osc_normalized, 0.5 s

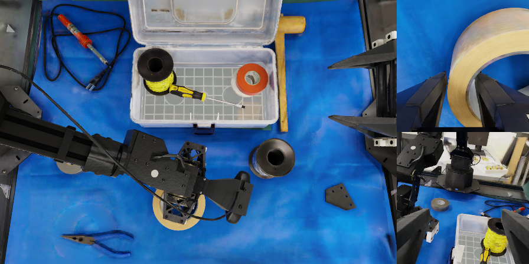R -2 -181 302, -1 100 2, 99 0 17, 63. L -115 37 35, 1 1 -100, -96 27 -1, 20. Camera -140 10 678, 21 0 -98, 1 -100 0

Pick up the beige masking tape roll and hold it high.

[0.000, 0.000, 0.000, 0.000, 0.000, 0.000, -1.00, 0.022, 0.012, 0.214, -0.096, 0.047, 0.009, 1.00]
